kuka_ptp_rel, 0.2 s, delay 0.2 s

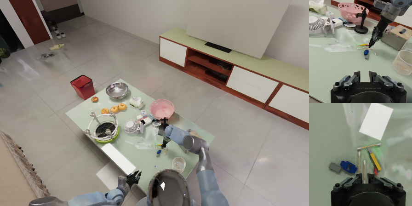R joints 27 89 -120 40 91 -24 -37, 625 -49 26, 7 19 -98, 93 -36 -1, 13. L joints 1 -11 84 -133 -74 -11 -31, 361 144 174, 70 -42 -58, -38 -90 19, 22. Camera -103 45 1387, 69 -3 -73, -5 -100 -1

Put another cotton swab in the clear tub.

R: PTP_REL {A1 -1.20, A2 -0.31, A3 2.00, A4 -1.05, A5 -1.87, A6 -0.40, A7 -0.25}
R: GRIP(13.9)
L: GRIP(22.5)
